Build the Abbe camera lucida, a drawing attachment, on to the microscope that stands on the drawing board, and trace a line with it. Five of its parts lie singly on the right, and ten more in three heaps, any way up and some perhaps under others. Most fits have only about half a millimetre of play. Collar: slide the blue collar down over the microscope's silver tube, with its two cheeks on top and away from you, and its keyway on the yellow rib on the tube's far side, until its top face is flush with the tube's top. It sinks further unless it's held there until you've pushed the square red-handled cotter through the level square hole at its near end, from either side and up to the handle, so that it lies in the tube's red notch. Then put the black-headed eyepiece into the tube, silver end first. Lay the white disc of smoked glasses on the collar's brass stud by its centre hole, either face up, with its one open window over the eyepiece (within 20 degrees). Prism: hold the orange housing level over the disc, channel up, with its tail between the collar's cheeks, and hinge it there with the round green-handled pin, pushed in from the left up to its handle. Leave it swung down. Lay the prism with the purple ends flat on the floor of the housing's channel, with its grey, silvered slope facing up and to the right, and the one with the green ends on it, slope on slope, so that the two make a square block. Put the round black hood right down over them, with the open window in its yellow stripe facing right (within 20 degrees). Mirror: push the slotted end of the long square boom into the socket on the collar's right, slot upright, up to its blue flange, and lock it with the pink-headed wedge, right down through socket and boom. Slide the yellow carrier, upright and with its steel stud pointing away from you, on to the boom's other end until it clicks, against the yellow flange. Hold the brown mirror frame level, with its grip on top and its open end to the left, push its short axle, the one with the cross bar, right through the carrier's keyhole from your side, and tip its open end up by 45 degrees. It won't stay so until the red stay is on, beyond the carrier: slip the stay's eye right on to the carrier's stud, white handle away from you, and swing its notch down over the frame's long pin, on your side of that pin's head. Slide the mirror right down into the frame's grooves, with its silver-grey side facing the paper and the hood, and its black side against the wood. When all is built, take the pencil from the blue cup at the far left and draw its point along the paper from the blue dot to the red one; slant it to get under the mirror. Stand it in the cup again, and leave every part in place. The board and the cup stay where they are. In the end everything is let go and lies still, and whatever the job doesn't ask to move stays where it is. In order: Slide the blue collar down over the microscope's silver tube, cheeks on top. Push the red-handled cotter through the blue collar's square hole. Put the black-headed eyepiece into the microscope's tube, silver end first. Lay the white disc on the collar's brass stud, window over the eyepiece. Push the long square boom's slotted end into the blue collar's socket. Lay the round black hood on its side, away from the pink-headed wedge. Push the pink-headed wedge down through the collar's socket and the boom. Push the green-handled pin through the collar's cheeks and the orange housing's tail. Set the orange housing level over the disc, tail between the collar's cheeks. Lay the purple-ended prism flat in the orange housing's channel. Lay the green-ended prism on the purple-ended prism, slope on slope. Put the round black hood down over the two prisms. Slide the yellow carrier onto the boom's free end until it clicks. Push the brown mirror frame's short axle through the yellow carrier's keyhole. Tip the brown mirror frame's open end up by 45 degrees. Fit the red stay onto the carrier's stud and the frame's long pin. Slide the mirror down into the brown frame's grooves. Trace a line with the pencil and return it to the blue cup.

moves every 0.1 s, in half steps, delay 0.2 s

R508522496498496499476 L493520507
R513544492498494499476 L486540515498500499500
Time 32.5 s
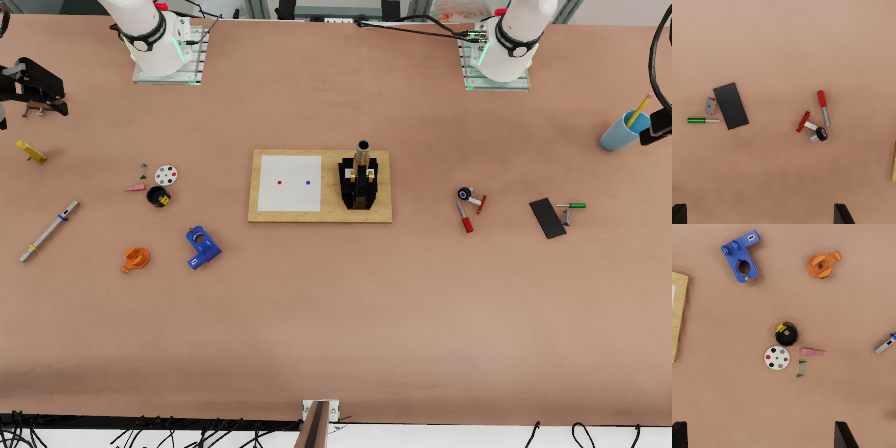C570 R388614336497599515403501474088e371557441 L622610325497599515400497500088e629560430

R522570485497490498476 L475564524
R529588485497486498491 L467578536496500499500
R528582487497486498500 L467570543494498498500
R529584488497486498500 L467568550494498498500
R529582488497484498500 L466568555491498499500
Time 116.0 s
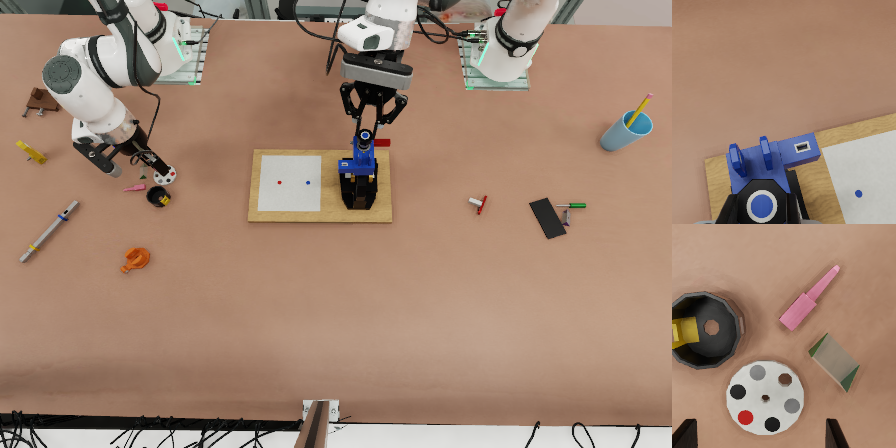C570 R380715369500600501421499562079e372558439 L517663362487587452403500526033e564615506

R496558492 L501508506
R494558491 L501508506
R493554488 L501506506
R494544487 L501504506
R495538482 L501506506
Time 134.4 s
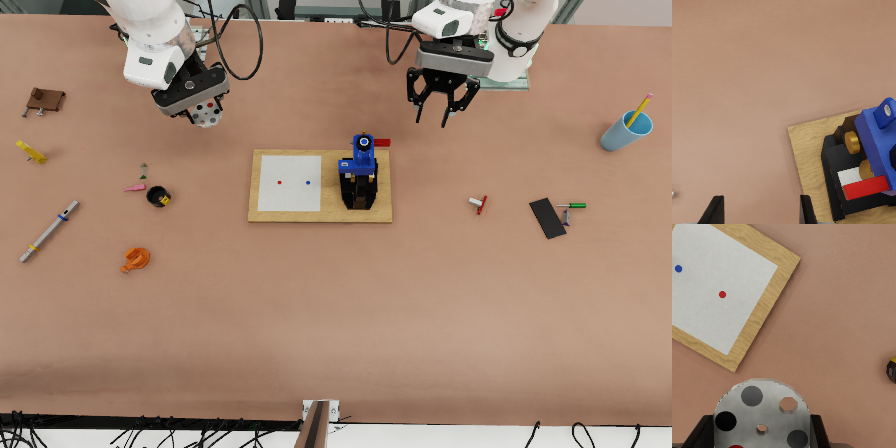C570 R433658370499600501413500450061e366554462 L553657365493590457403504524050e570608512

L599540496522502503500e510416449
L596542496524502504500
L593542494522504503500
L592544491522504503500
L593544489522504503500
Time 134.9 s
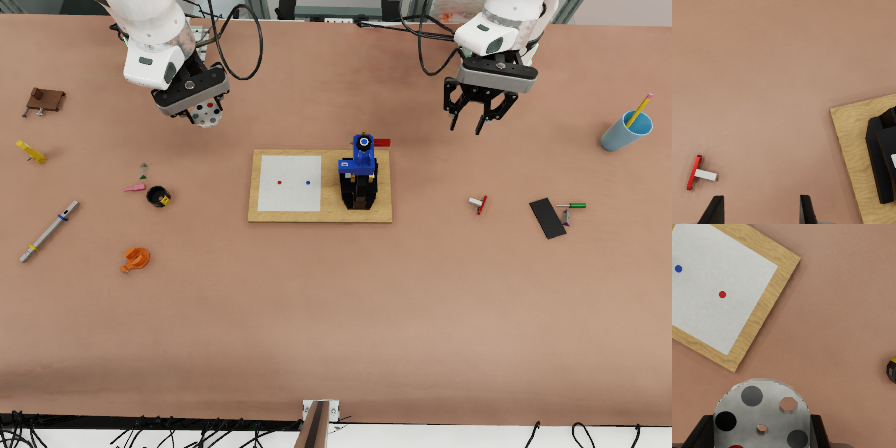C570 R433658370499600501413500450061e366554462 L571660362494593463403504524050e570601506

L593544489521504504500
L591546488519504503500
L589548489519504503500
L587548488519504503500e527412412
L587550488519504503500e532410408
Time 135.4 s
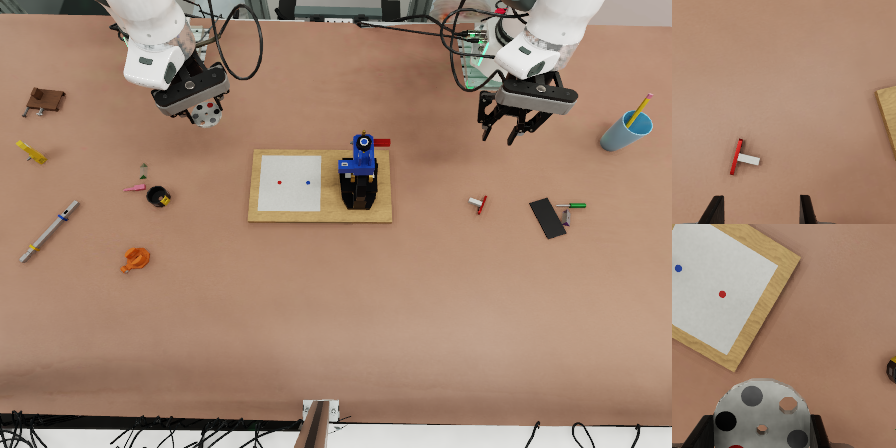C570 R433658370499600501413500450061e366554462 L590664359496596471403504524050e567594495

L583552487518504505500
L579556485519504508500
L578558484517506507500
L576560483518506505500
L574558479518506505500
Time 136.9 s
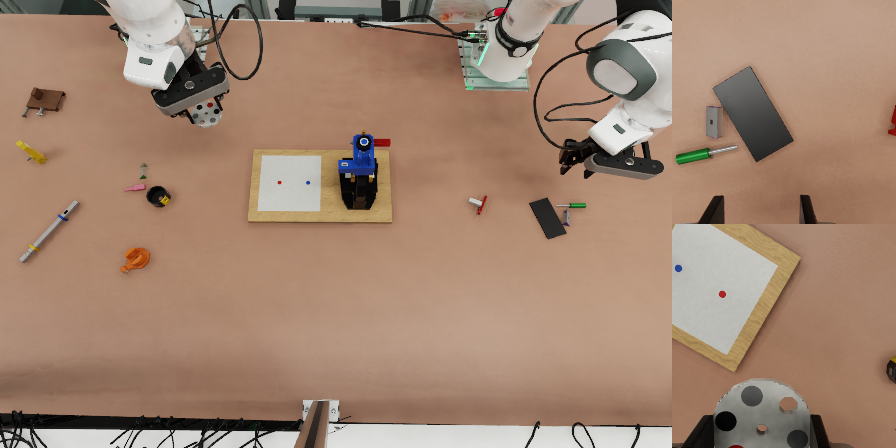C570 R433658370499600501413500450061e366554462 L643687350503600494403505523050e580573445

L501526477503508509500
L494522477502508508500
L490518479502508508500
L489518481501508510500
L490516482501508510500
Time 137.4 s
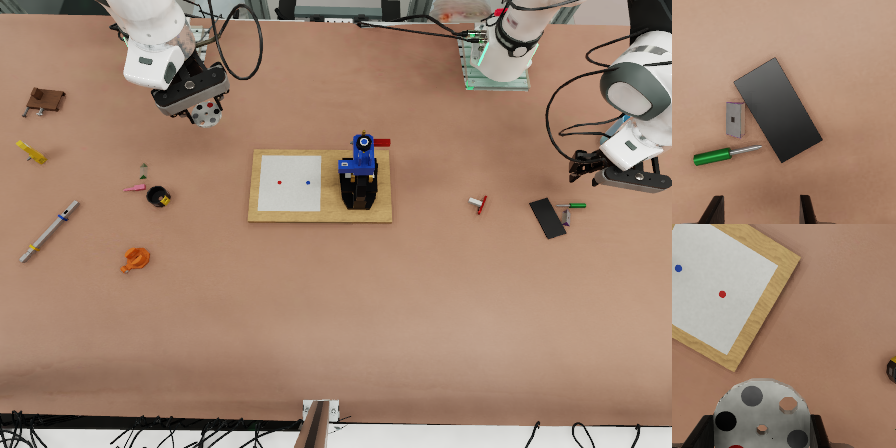C570 R433658370499600501413500450061e366554462 L651693349503600499403503523050e585572435

L492514483499508509500
L490512482499506509500
L489512481499506509500
L484508480499508509500
L482504481499508509500
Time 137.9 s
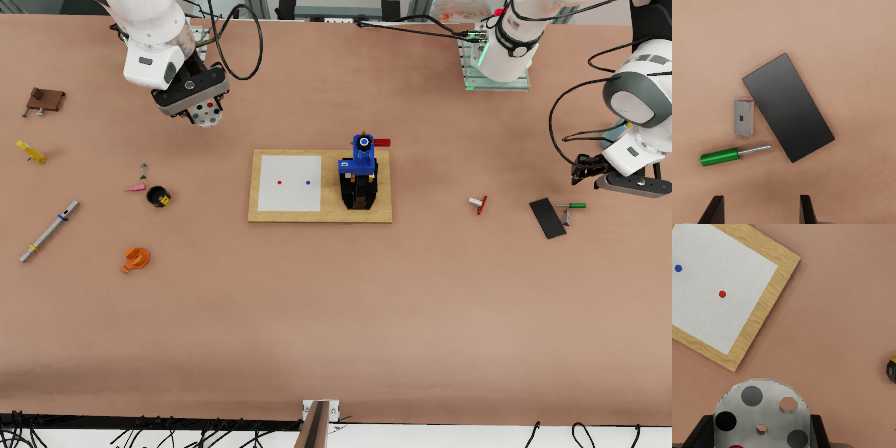C570 R433658370499600501413500450061e366554462 L654696348503600500403503523050e587573431

L478502483497508508500
L475500484497508508500
L474500485497508508500
L474500485497506508500e536476504
L476500486496506509500e536476504
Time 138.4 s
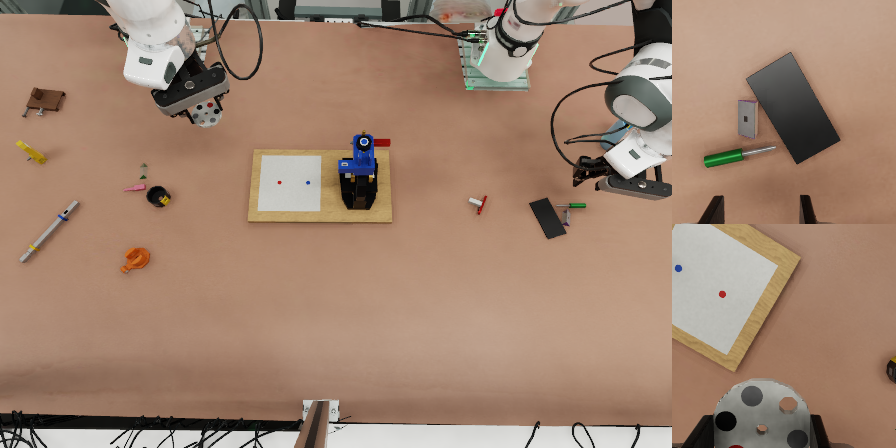C570 R433658370499600501413500450061e366554462 L655696348503600501403503523050e588573429

L481500490496502509500
L487498494497500508500
L495498497
hold
hold
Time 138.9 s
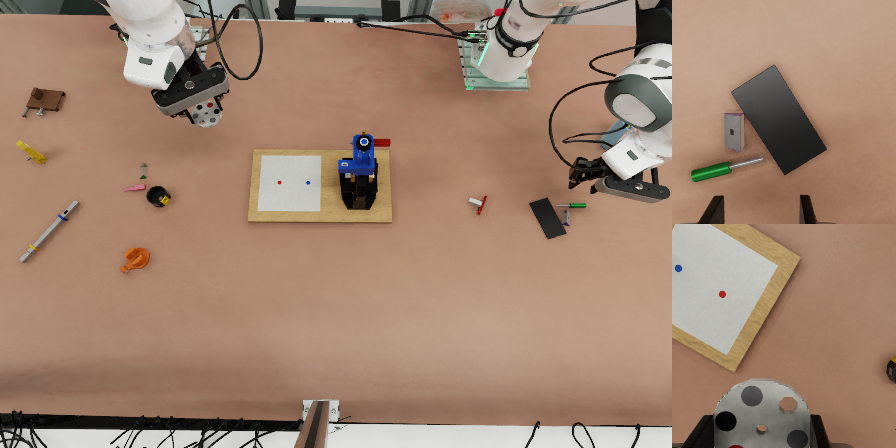C570 R433658370499600501413500450061e366554462 L651696346499600499403499526050e591571430

L503502502
L503504502
L503502502
L505502503
L506502502
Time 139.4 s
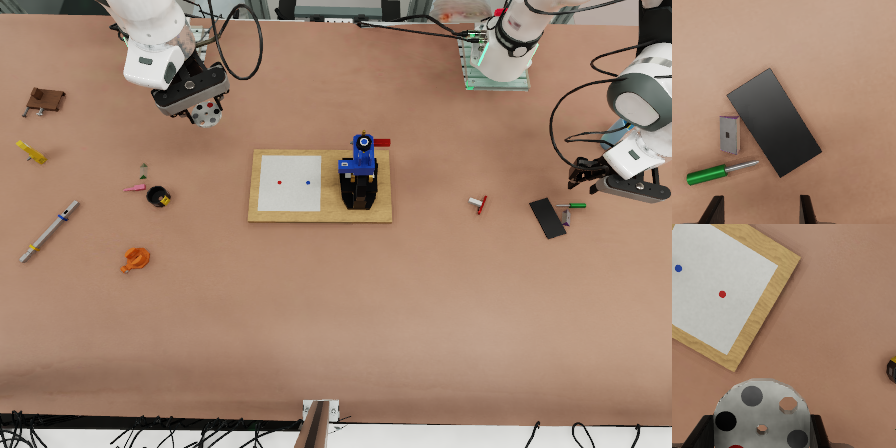C570 R433658370499600501413500450061e366554462 L651696346498600499404498526050e593570430

L506502502
L506502502
R524498499500498500490 L505502503
R549496499500496500490 L505502503
R576492497500494500490 L503500502
R599490491500492500490
R604494487503492499490
R609496483504492501490
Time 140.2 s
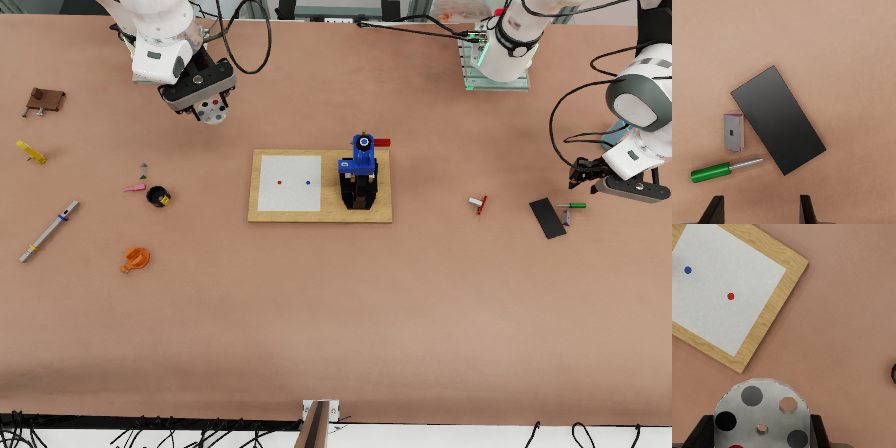C570 R438657371499600499414499448061e367554461 L652697346499600500404500526050e592570430

R612500483506492502490 L496500499
R615498485509492501490 L496500499
R590500487509494501490 L496500499
R590500490509494501490 L496500499
R596498492509494501490 L496500499
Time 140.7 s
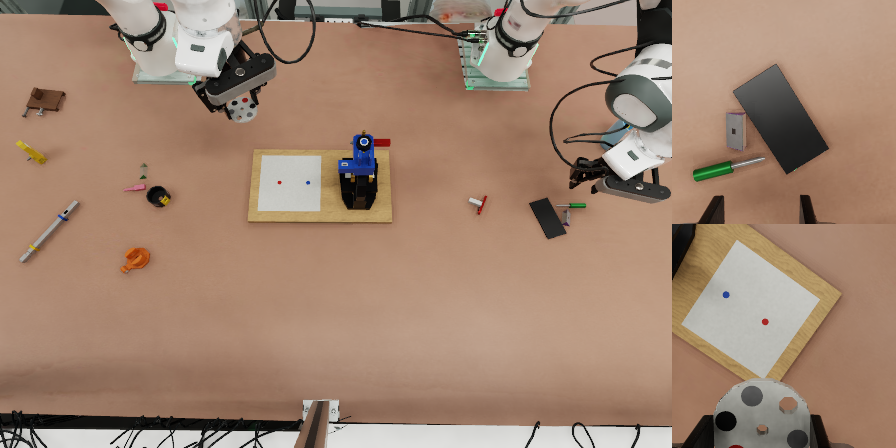C570 R455654370499600497418498443061e375554456 L652697346500600500404500526050e592571429

R607496494507494500490 L496500499
R592498496507496500490 L496500499
R594502495509494501490 L496500499
R595504493509494501490 L496500499
R606504491509492501490 L496500499
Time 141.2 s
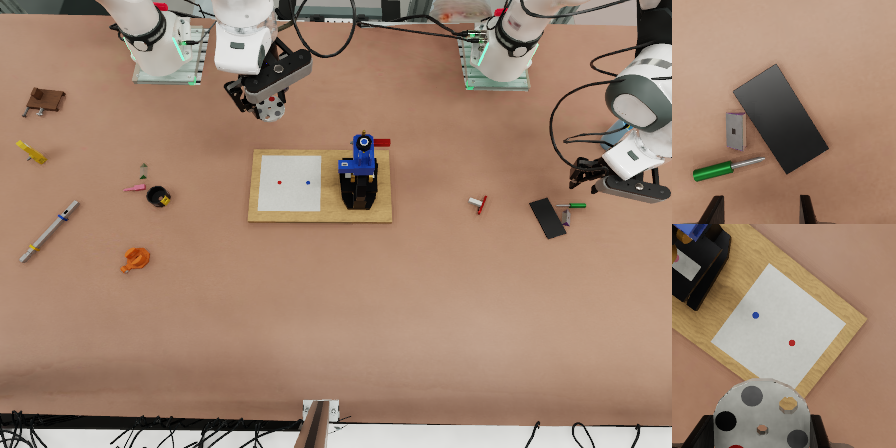C570 R469652369499600497420498440061e383557450 L652697346500600500404500526050e592571429

R589506492509494501490 L496500499
R594508492509494501490 L496500499
R598510493506494502490
R608510492506494502490
R588512493506496502490
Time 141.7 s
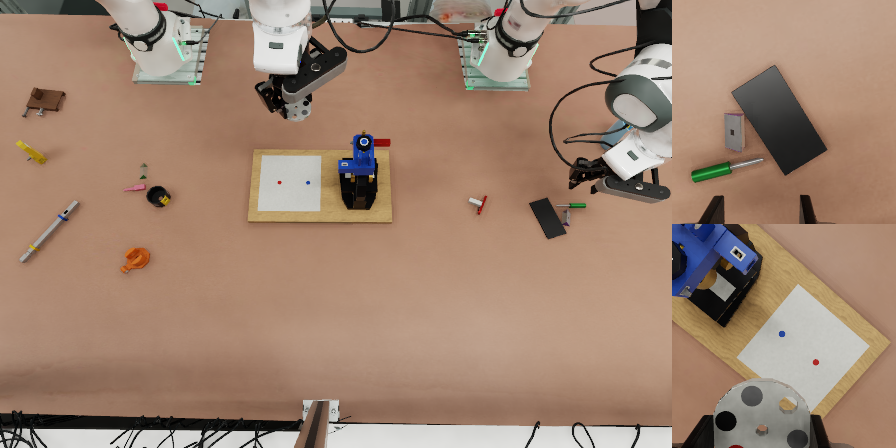C570 R483651369500600498423498436061e391560444 L652697346500600499403500526050e592571429

R592518491505494503490
R593524489505492503490
R603526489505492503490
R581524489504494505490
R584532486504494505490
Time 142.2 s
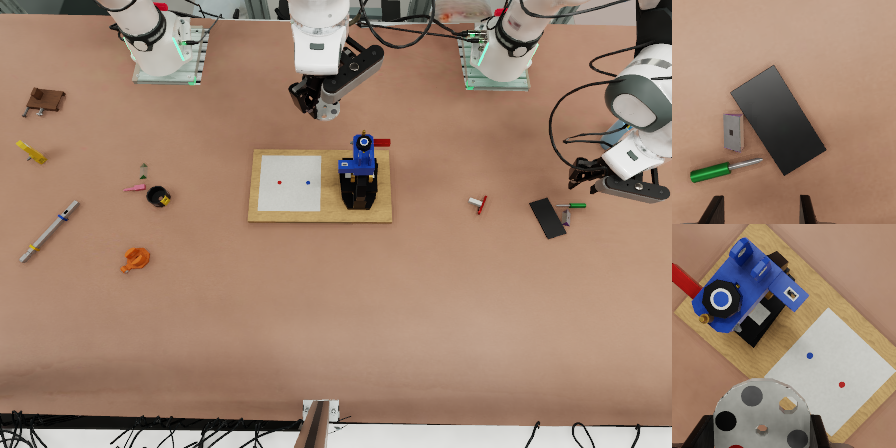C570 R498651369501600499426500433061e400565438 L652697346499600500403500526050e592571430

R579536485501494506490
R579538485501494506490
R559534486501494506490
R549538487501496506490
R539540488
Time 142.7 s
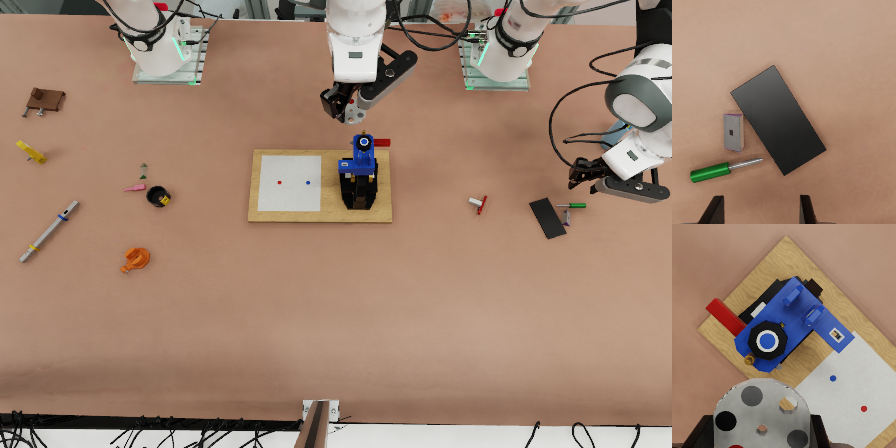C570 R511654369501600500428501430061e409573433 L652697346499600500403500526050e592571430

R534540491499496504490
R526540493
R520538494
R516536494
R515536491
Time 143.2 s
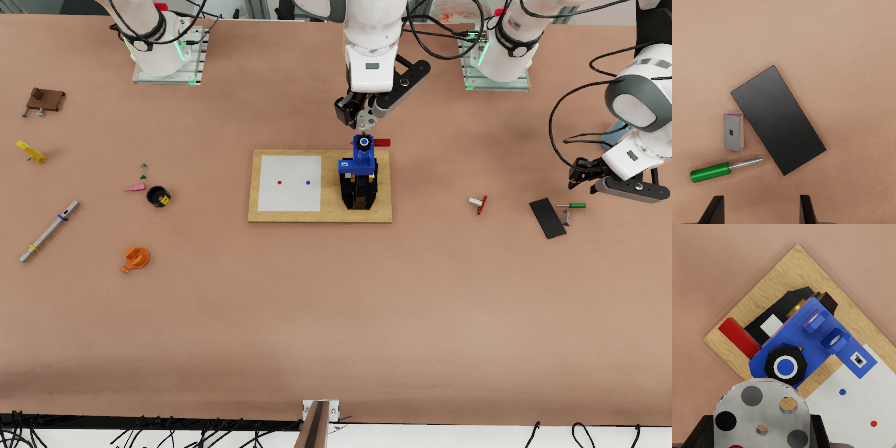C570 R516659368500600501429501429061e414578431 L652697346499600500403500526050e592571430

R515536491
R515534491
R515534491
R514532493
R513530494
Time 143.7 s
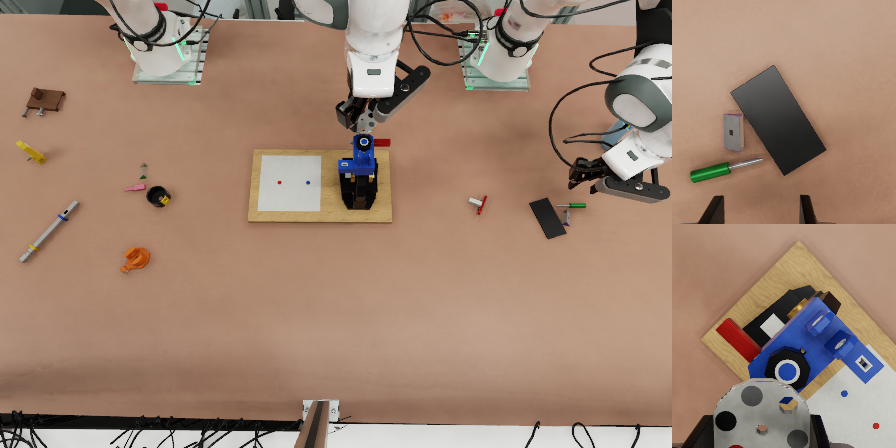C570 R516662368500600501429500429061e415579430 L652697346499600500403500526050e592571430

R512526493
R512524493
R512524493
R512524493
R511520495
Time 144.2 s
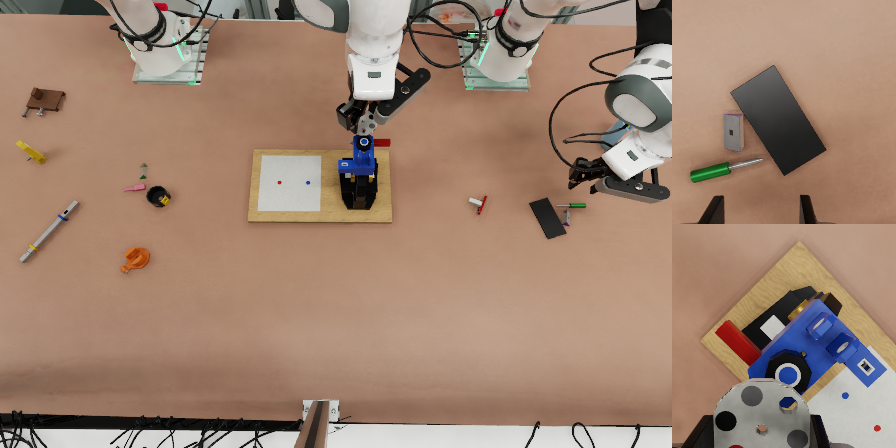C570 R516663368500600501429500429061e415580430 L652697346499600500403500526050e592571430

R511514495
R508504496
R505498496
R499494497
R497496498
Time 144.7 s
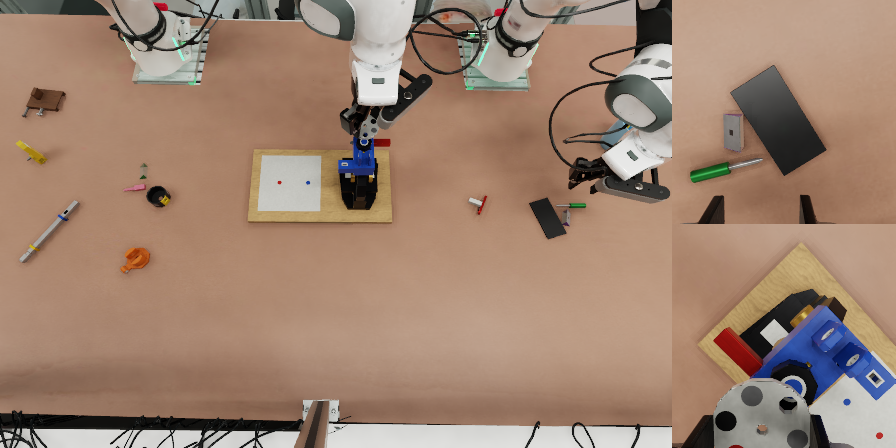C570 R518666368499600500430500429061e417581429 L652697346499600500403500526050e592571430

R494498501
R494500501
R493500503
R493500503
R495500504
R495500504
R496500502
hold
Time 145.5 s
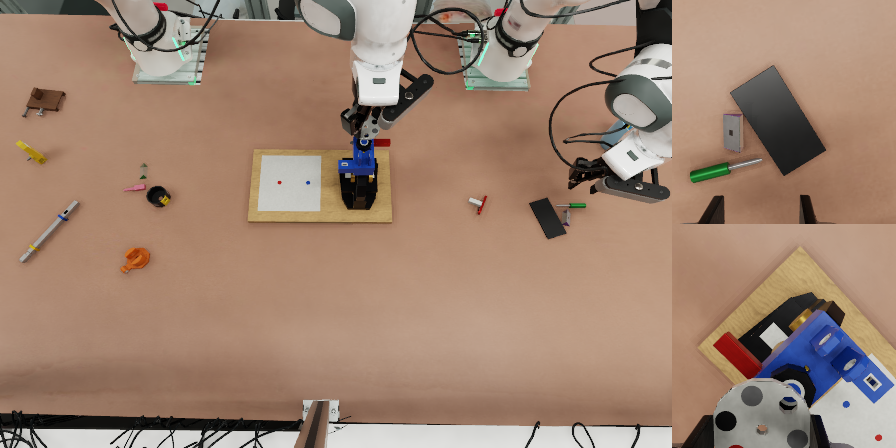C570 R518666367499600500430499429061e417582429 L651697346499600499403499526050e592570430

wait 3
R499502502
R497504501
R498506499
R498508499
R498512499
R498514499
R500516500
R501516498
R503516499
R504518498
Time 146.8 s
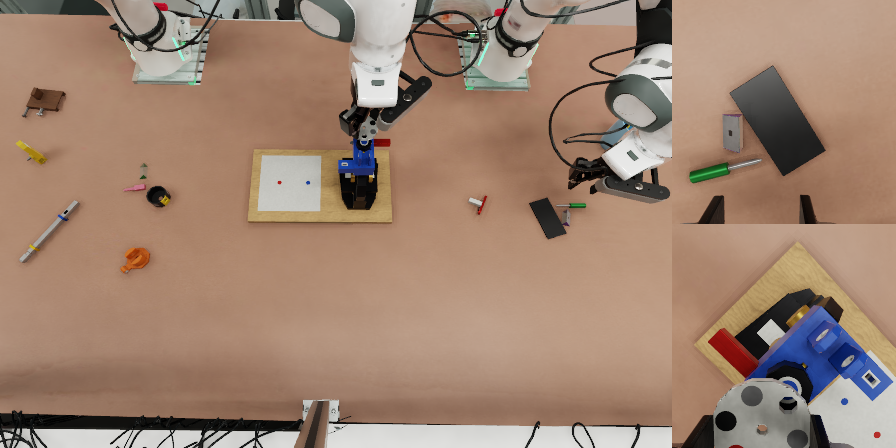C570 R517667367498600500430499429061e417582429 L651697346499600499403499526050e592570430

R507518497
R508520496
R508520496
R508518496
R508518496
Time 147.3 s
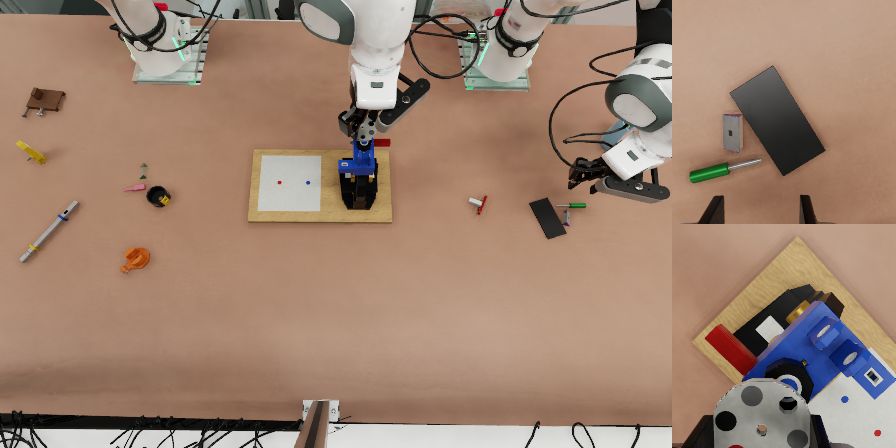C570 R517668368497600501430499429061e417582429 L651697346499600499403499526050e592570430

R508518496
R508518496
R505518496
R501516498
R500506500
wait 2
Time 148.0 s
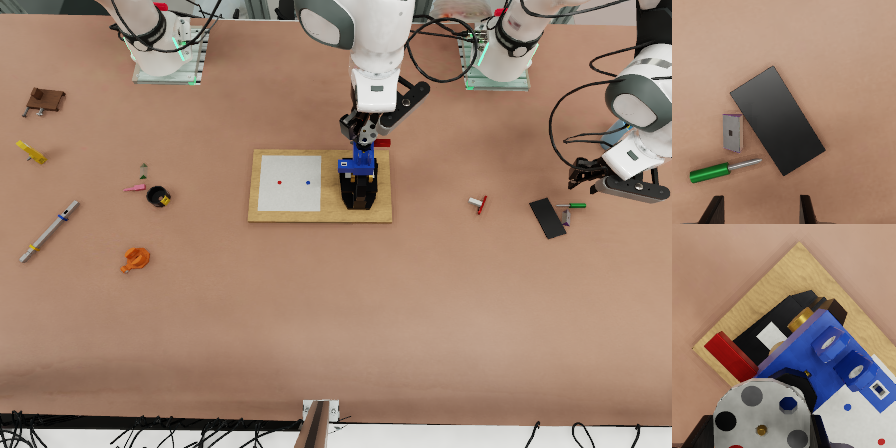C570 R518670367499600500430499429061e417582429 L651697346499600499403499526050e592570430

R500502500502500501514
R500502500502500501513
R500502500502500501513
R500500500502500501509
R501494498
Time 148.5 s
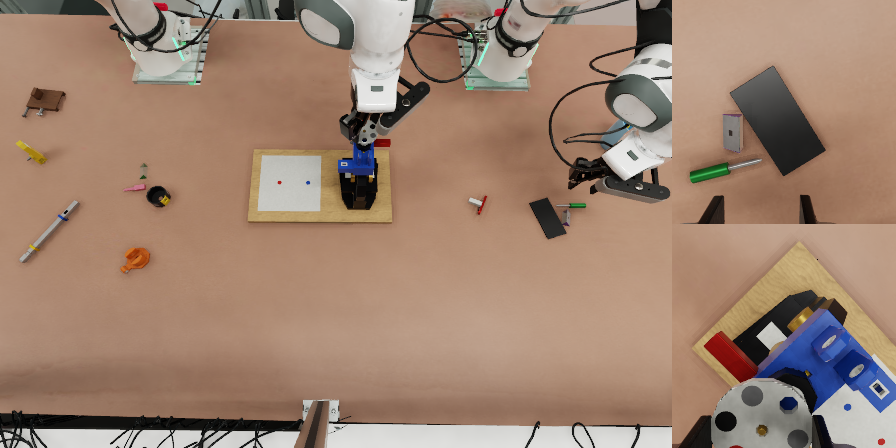C570 R518671367498600500430499429069e418582429 L651697346499600499403499526050e592570430

R502486497
R504484498
R502484497
R500488500
R497492501
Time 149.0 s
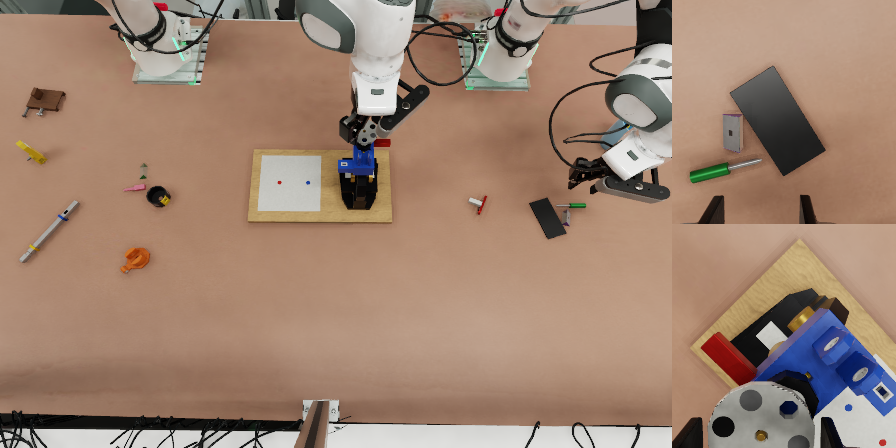C570 R518671367498600500430499429073e418583428 L651697346499600499403499526050e592570430

R495498504
R497490505
R498480503
R496462502
R494448501
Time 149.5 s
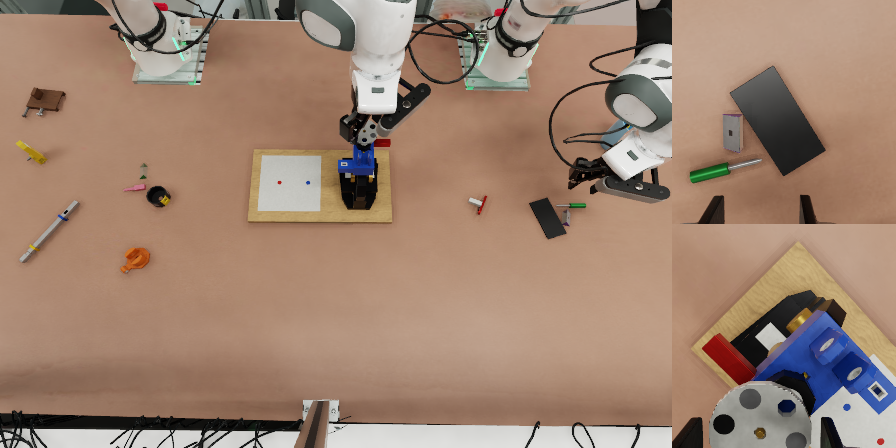C570 R518670367498600500430499429073e418583428 L651697346499600499403499526050e592570430

R473444497500504500460
R456446495501508498460
R429466492501512498460
R409486493501516498471
R403502498503518499486
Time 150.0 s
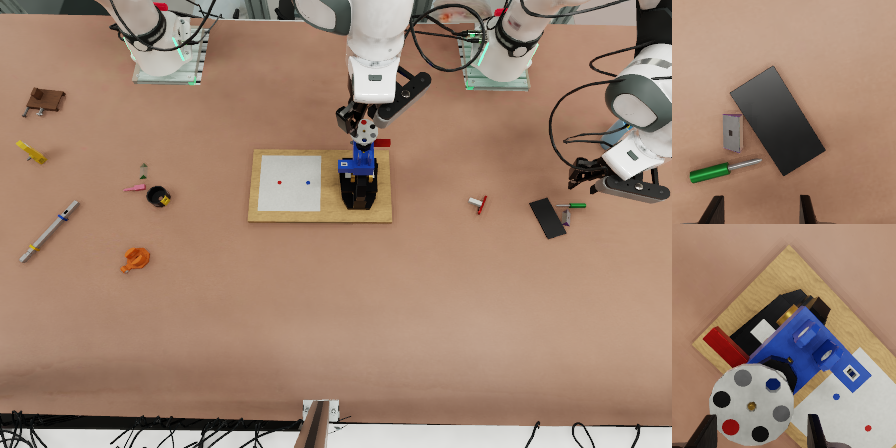C570 R515661365498600500428499430051e415580429 L651697346499600499403499526050e592570430

R402512500501518498500
R403518501502520497500
R402520500501520496500
R426516507502516494500
R426516507502518494500
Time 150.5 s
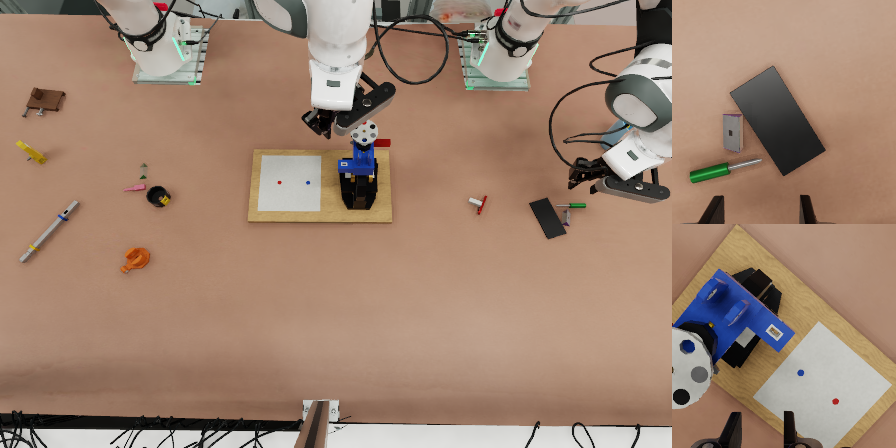C570 R498660360496600500423497437029e406572431 L651697346499600499403499526050e592570430

R425516505502518494500
R413518501502520494500
R433514504503518492500
R430514502501518491500
R425514501501518491500
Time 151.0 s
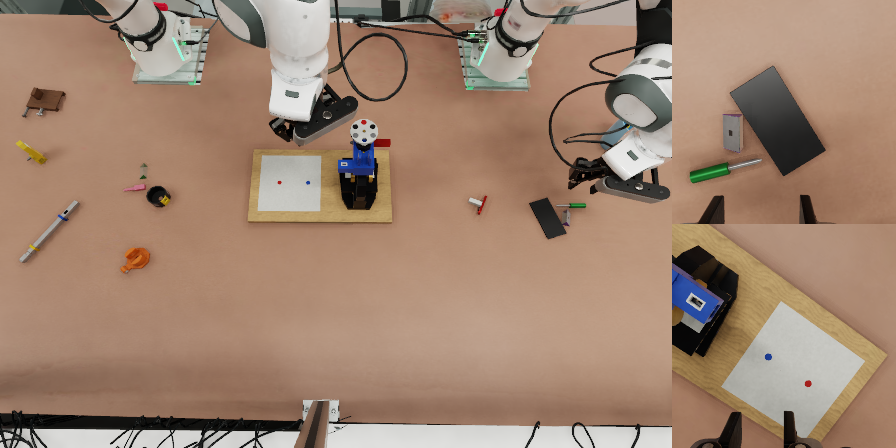C570 R483663357495600500417496444029e399567434 L651697346499600499403499526050e592570430

R415518499500520493500
R433514504500518493500
R431514503500518493500
R428514503501520491500
R419516499501520491500
